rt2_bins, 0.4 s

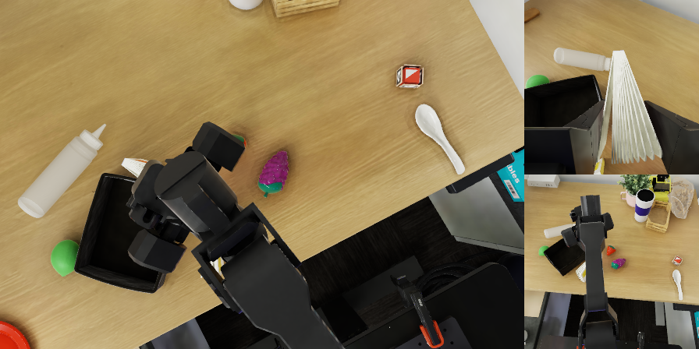R 571 138 202, 60 34 -73, 51 -86 2, 35. Camera 484 36 858, 5 -2 -100, -48 -88 0

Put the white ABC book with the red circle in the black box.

0 127 180 81 127 137 145 255
